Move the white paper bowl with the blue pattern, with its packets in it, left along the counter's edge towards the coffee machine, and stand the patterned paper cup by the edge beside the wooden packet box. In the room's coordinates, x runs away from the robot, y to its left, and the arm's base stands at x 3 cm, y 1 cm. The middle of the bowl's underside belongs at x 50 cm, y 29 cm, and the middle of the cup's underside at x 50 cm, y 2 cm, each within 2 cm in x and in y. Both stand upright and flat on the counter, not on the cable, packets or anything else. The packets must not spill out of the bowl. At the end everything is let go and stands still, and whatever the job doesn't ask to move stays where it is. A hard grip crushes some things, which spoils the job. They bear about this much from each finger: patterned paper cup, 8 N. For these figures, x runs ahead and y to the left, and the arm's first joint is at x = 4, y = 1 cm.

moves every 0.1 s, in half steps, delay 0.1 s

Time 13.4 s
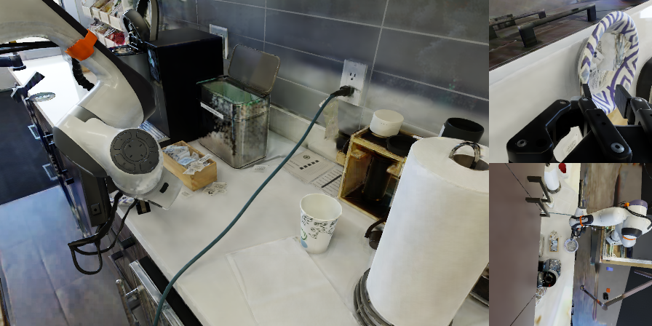C533 R439622406470571563470430564033e386486335

R500500494
hold
hold
hold
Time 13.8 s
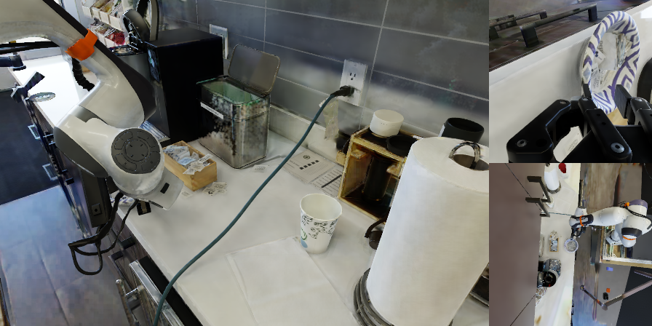C533 R439622405470571563470430565033e386486335

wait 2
R494504480
R491508460
R484520473
R480528489
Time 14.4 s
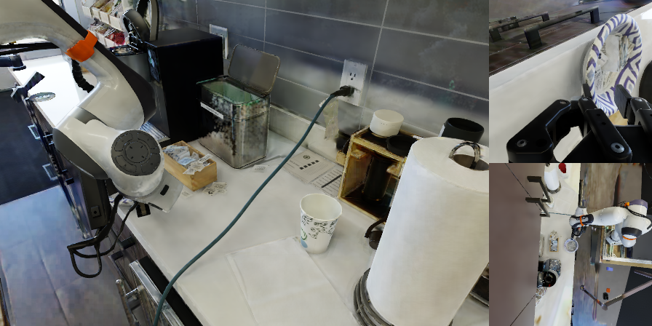C533 R439623403469572563470430565033e387486335

R477530506
R482532513
R485534519
R489534517
